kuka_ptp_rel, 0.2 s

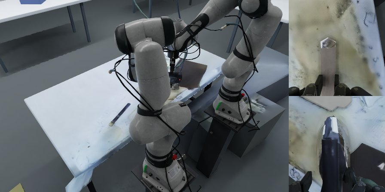R joints -3 -9 15 -154 4 144 -34, 398 -225 140, -1 0 -100, 67 -75 0, 64. L joints -13 22 -25 -142 28 159 41, 345 -11 14, 0 0 -100, -97 24 0, 24. Camera -326 682 950, 55 -49 -68, -67 -74 0

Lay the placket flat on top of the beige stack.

R: PTP_REL {A1 0.08, A2 -0.98, A3 -0.08, A4 0.20, A5 0.18, A6 -0.99, A7 -0.20}
R: GRIP(64.4)
L: PTP_REL {A1 0.01, A2 0.07, A3 0.03, A4 0.12, A5 0.03, A6 -0.05, A7 0.02}
L: GRIP(0.0)
